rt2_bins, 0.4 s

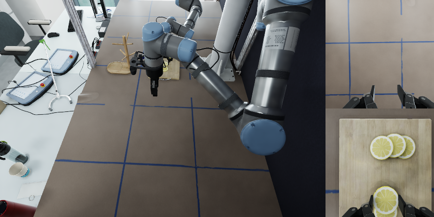R 405 -2 42, -1 0 -100, -100 3 1, 57. L 436 547 344, 0 0 -100, -2 -100 0, 56. Camera 379 1117 999, 2 -58 -82, -100 -4 0

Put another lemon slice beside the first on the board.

0 128 128 125 128 128 128 205 128 128 128 128 128 128 93
